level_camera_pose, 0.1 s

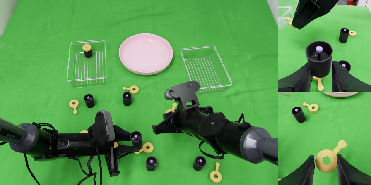R 90 584 336, -30 73 62, 92 5 38, 32. L -11 598 260, 90 37 21, 23 0 -97, 27. Camera 688, 0 82 57, 100 0 0
R523646334470573562592505538032 L497650315590537521523500403027

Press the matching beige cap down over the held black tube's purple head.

R511639327452573549572502569018 L497650315590537521523500403013
